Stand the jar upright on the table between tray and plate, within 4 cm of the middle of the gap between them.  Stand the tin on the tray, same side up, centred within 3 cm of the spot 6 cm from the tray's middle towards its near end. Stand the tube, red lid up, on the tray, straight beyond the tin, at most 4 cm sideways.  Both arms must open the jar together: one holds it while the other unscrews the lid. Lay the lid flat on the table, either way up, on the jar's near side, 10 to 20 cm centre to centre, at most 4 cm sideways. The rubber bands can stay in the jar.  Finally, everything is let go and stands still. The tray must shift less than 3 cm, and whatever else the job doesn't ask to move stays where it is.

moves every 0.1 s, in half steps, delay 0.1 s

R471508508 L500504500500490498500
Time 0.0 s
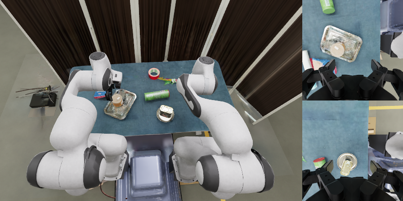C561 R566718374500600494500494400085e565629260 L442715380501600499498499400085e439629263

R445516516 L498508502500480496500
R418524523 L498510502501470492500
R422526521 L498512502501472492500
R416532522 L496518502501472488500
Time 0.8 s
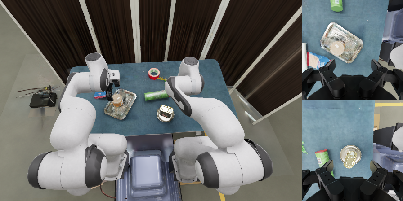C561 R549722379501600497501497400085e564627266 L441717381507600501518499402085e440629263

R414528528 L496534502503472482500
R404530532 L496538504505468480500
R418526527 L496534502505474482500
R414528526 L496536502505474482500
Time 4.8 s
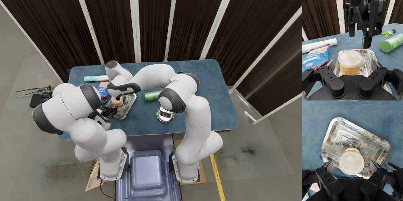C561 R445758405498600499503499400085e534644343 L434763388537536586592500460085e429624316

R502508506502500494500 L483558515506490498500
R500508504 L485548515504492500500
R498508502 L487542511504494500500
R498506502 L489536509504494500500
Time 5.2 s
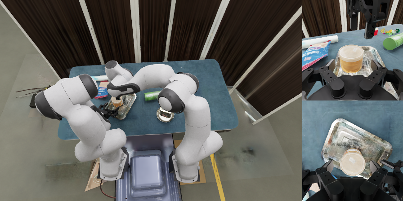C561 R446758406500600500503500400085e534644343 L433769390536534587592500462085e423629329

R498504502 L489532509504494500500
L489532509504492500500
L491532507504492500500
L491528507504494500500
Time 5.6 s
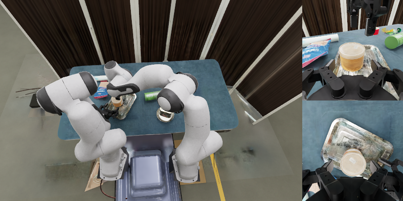C561 R445759406500600500503500400085e533645343 L433771390535532588593500463085e421632334

L494524506
L494518506
L494514506
L494510506
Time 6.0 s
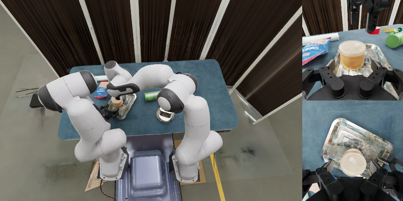C561 R445759406500600500503500400085e533645343 L433774391535532588593499463085e420634338

L494508504
L496510504
L496508502
L498506500
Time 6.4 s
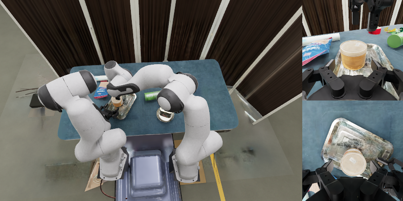C561 R445759406500600500503500400085e533645343 L432774391533531589594500465085e419635339

hold
hold
hold
hold
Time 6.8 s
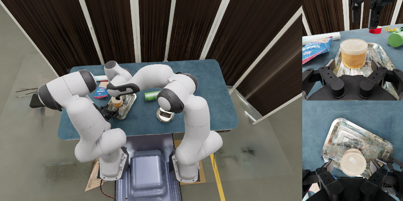C561 R445759406500600500503500400085e533645343 L432775391533531589594500465085e418636340

hold
R506522498 L507502515
R512544499 L512508529
R516566499 L519512541
R518582501 L525518548
R512568503 L522520536
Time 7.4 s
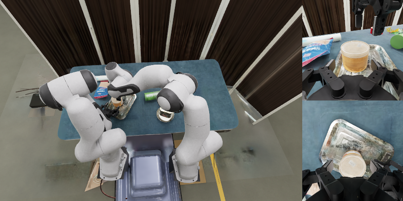C561 R447764406502600500504500400085e533646344 L433775396532530590594501467085e419637341

R506556500 L522524532
R500542500 L518524527
R496532502 L516522525
R496530502 L516520523
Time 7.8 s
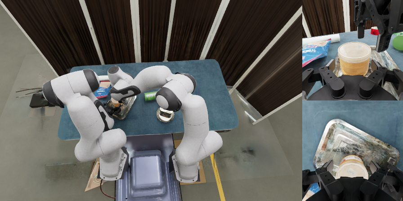C561 R449771405502600499504499400085e532649346 L435777400532529590594501466085e420639344

R496524500 L513516515494502500500
R496520500 L509514509494502500500
R496514500 L506512502494502500500
R498512502 L504510500494502500500
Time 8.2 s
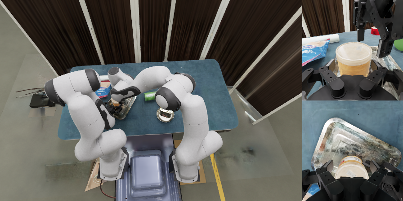C561 R448772405502600499504499400085e531649347 L436778402532529590594501466085e420640346

R498510502 L504510500494502500500
R498510504 L504510500494502500500
R488510503 L507510509
R482510501 L507508515
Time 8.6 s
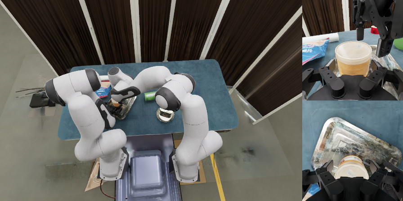C561 R448773405501600500503499400085e531650347 L436779402532531589594501466085e421640346

R480508499 L507506515
R478506501 L507508515
R476504506 L505508514
R473504510 L505508514
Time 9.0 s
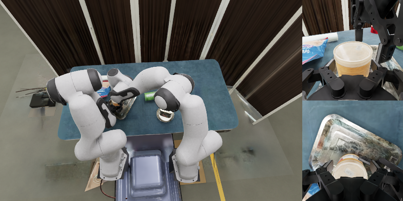C561 R446773404501600500503500400085e530650346 L437779404533531589594501465085e422640347

R477504510 L505508510
R477504510 L505508512
R475504508 L507508515e492508505
R479504509 L505506512e492506503
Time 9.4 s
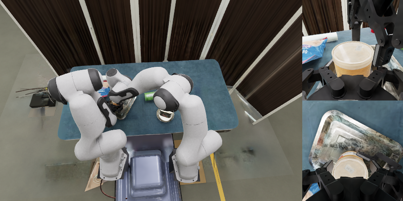C561 R444773404500600500503500400085e529651347 L438780406533531589594501465085e422641348

R483504507 L501504508
R488504505
R490504505
R490504503
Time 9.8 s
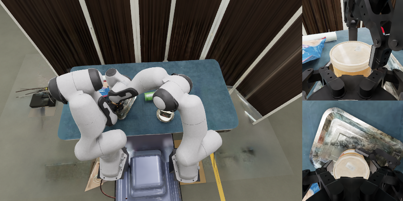C561 R443773405500600501503501400085e529651347 L439781407533532589594501465085e422641349

R492504503498500498481 L496498500500500498481
R492504503498500500481 L498498500500500498481
R494504504498500500483 L498498500500500498481
R494506502498500500486 L502500498500502498485
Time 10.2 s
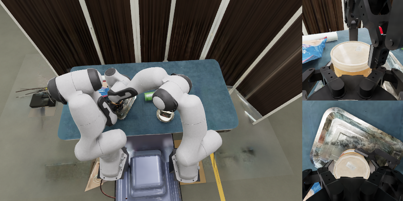C561 R442773405501600501503501400080e528652347 L438781407532532589594500466081e421641349

R496506502498500500486 L502500498500502500485
R496506500498500502486 L502500498500502500485
R496506500
R496506500
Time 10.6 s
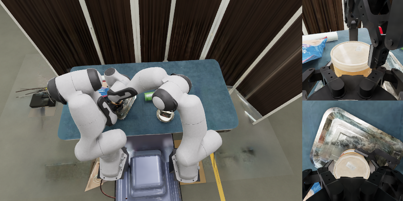C561 R442773405501600500503500400080e528652347 L438781408532532589594500466081e421641349

R496506500
R496506500
R496506500
R496506500
R496506500
R496506500
R496506500
R496506500
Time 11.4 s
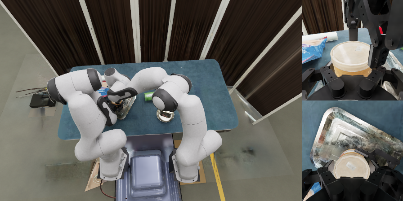C561 R442773405501600500503500400080e528652347 L438781407533531589594500465081e421641349

R496506500
R496506500
R496506500
R496506500
R496506500
R496506504498484502490
R496506506498466502490
R495506508498450502490
R495506510498442502490
R493506510498440502490
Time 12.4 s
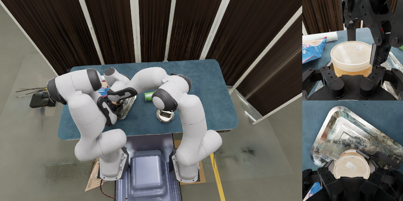C561 R442773406502600501517500401080e528653347 L438781407533531589594500465081e421641349

R493506510498438504490
R493506510498438504490
R493506508496438504490
R493504508496438504490
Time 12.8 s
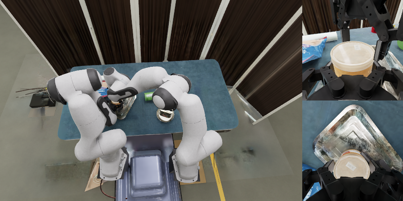C561 R442773407502600502545500410080e528654349 L438781407533531589594500465081e421641349

R493504508496438504490
R491504507496438504490
R492504505496438504490
R492504505496438504490
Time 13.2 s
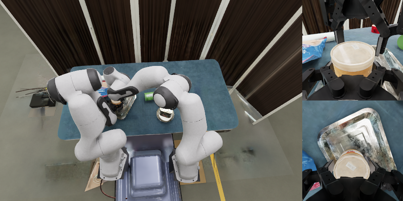C561 R441773408502600501569499428080e529655351 L438781407533531589594500465081e421641349

R492504505496438504490
R492504505496438504490
R492504503496438504490
R492504503498438504490
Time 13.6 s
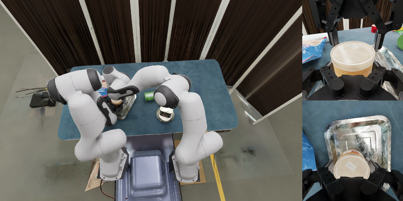C561 R440773409502600501589499454080e530657353 L438781407533531589594500465081e421641349

R492504503498438504490
R492504501498438504490
R492504501496438502490
R494504500496456502490
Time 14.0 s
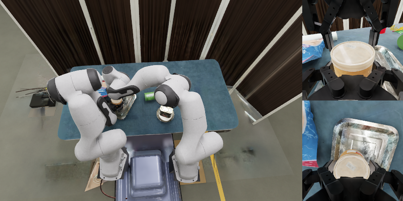C561 R439773410502600502598499479080e530658354 L438781407533531589594500465081e421641349

R496504500496472502490
R500498500496486504490
R500492500498490504490
R500484500498492504490
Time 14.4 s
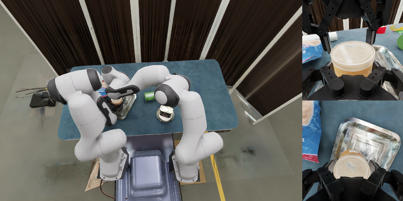C561 R438773410502600501600498491080e531659355 L438781407533531589594500465081e421641349

R500474500498492504490
R500462500498494504490
R500450500498494504490
R500452500498494504490
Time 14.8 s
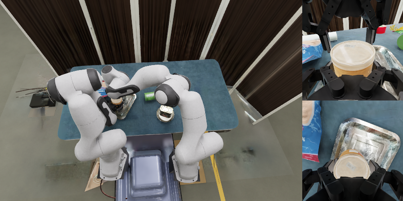C561 R438772410502600501600498491080e531659355 L438781407533531589594500465081e421641349

R500458500498494504490
R500462500500494506490
R504468496500494504490
R509474493498494504490
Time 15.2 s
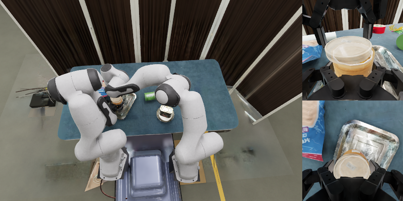C561 R437770411501600501600499491080e531659355 L439781407534531589593500464081e421641349

R511476493498494502490 L494500500
R513478493 L492500499
R513482491 L492500499
R513490489 L492500499
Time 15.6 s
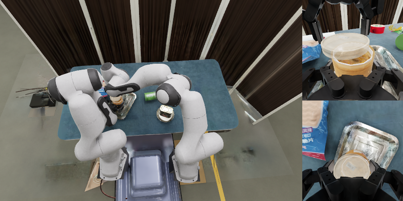C561 R437767411500600501600500494080e532658355 L439781407534531589593500464081e421641349

R509496489 L492500499
R507502490 L492500499
R502504496 L492500499
L492500499
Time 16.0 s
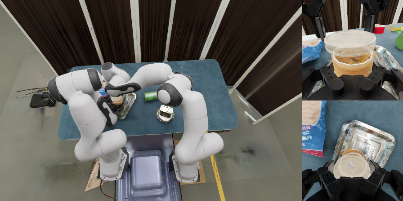C561 R439766409501600500600499494080e533656354 L439781407534531589593500464081e421641349

R498502504 L492500499
R498500506 L492500499
R496500504 L492500499
R496500504 L492500499
R496500504 L492500499
R496500504 L492500499
R496500504 L492500501
R496500504 L492500501
R496500504 L492500501
R496502504 L492500501
R496502502 L492500501
R496502502 L492500501
R496504500 L492500501
R496504500 L492500501
R518500477 L492500501
R537498454 L492500501
R557494434500498500490 L492500501
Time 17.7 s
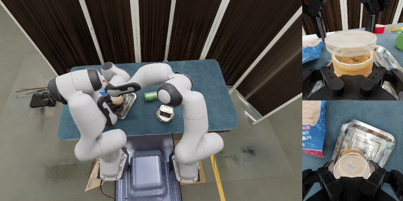C561 R439767409500600500600500494080e534655353 L439781407534531589593500464081e421641349

R558490438 L492500501
R573484433 L492500501
R581480427 L492500501
R588482420502498500490 L492500501
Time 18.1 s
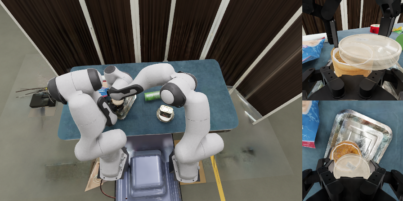C561 R445766401500600499600500495080e538649350 L439781407534531589593500464081e421641349

R577486433 L492500501
R583490431 L492500501
R587496432 L492500501
R593500426 L492500501
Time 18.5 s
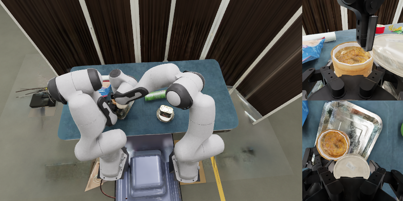C561 R452766394499600499600501495080e542643345 L439781407534531589593500464081e421641349

R580500439 L492500501
R586502442504496496490 L492490501
R590506444504494496490 L492482501
R596510438504494498490 L492472501
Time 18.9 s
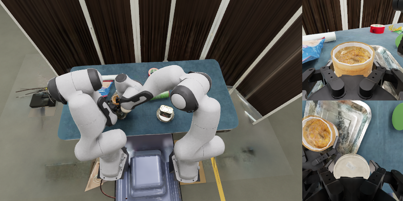C561 R461767387499600499600501495080e546637340 L439781407534531589593500464081e421641349

R582506449502494498490 L492472501
R588508448504496498490 L494456504
R592510446504496498490 L495442508
R598514440504494498490 L497426512
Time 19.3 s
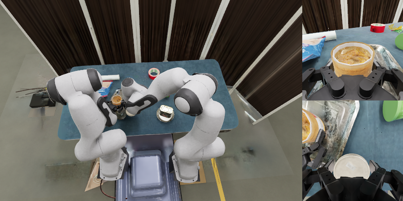C561 R471769381499600499600501496080e549633334 L439780406533533588594500465081e422640347

R584510450504494496490 L499428516506500498490
R588514450504494496490 L501424516506500498490
R590516450504496496490 L503424514506500498490
R596522444504496496490 L507424513506502500490
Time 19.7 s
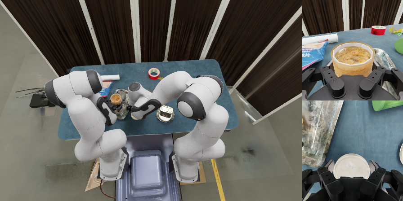C561 R481772375499600498600501497080e551630329 L437775406532534588594499466081e424635341

R583518454504496496490 L509432515506502500490
R571528461504496496490 L511444515506504500490
R556536468504496496490 L513454515506504498490
R548542473504494496490 L513464515506504498490
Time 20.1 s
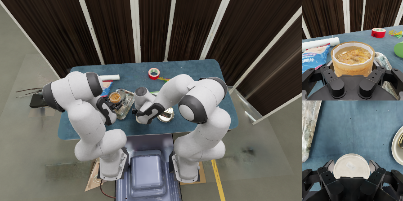C561 R490776369499600499600501497080e552628325 L437770405531534589594500467081e426631335

R542544477504496496490 L513470515506504498490
R530544474 L513470515506504498490
R520540471 L511472515506504498490
R512534473 L509476513
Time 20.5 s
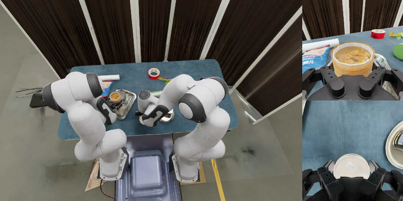C561 R496781368501600501600500498080e553629327 L438768406532532589594500466081e427630333

R508530476 L506484506
R503530480 L504494500
R503530480 L502502496
R501532482 L500506494
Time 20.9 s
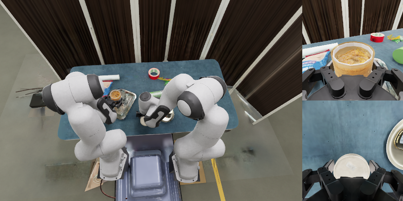C561 R497783368501600501600499499080e552630329 L438765408533531589594500465081e428629331

R499532482 L500506496
R497526484 L498506498
R497520486 L498504500
R495514488 L496504500
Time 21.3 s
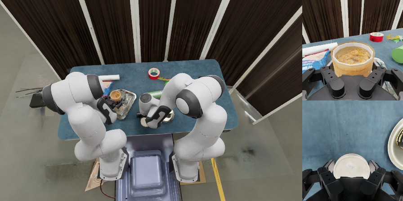C561 R497786367501600501600499498080e552631331 L439765407534531589594500465081e428629331

R495512490 L496504502
R495512490 L496504502
R497512490 L496504502
R497510490 L496504502
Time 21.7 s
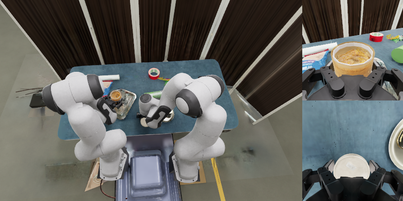C561 R497786366501600501600499499080e551631332 L439765407534531589594500465081e428629331

R497508492 L496504502
R498504496 L498504502
L498504502
L500504502
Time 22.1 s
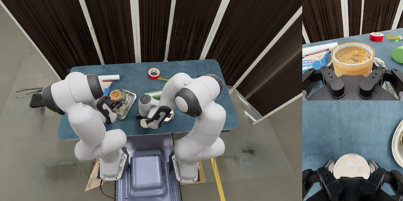C561 R496787365500600500600500499080e551632333 L438765407533531589594500465081e428629331

L500504502
L500504502
L500504502
L500504502
L500504502
L500504502
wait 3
